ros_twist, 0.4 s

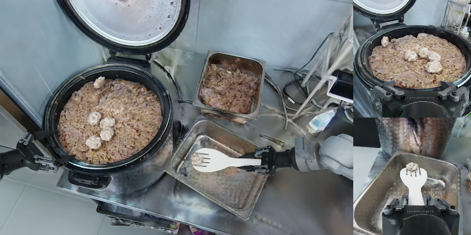R 404 -185 135, 20 73 -66, 97 -25 2, 33. L 418 344 282, 58 -58 -56, -71 -71 0, 102. Camera 95 34 951, 51 -1 -86, -2 -100 0

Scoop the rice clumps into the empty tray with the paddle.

right_twist: {linear: {x: 0.011, y: 0.066, z: -0.012}, angular: {x: -0.71, y: 0.15, z: 0.03}}
right_gripper: {position: 0.000}
left_twist: {linear: {x: 0.000, y: 0.000, z: 0.000}, angular: {x: 0.00, y: 0.00, z: 0.00}}
left_gripper: {position: 0.102}
